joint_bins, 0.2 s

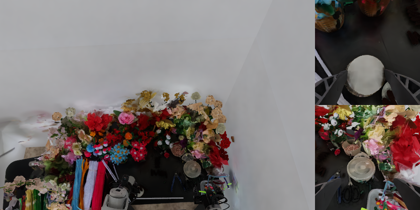R joints -138 -77 88 -109 6 4 -1, 255 -213 173, 81 9 -58, 14 -99 3, 82. L joints 107 -78 -80 -83 -4 31 -6, 319 183 49, 50 -15 -85, -26 -96 2, 58. Camera 28 1 1495, 47 0 -88, -5 -100 -2

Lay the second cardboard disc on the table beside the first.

128 128 128 128 128 128 128 255 129 128 128 127 128 128 129 154
